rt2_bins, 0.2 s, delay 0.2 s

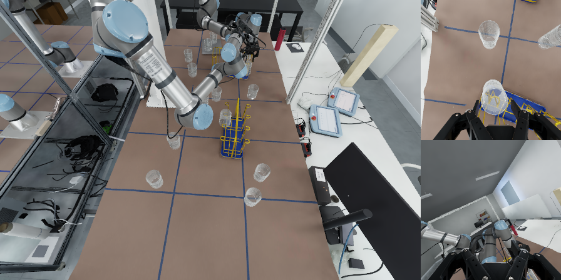R 548 41 522, 31 95 3, 83 -25 -50, 88. L 655 248 182, 0 1 -100, -99 -13 0, 79. Camera 403 -1122 1004, -2 57 -82, 100 5 1

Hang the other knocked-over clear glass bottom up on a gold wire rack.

0 128 128 128 128 128 128 0 128 128 128 128 128 128 26
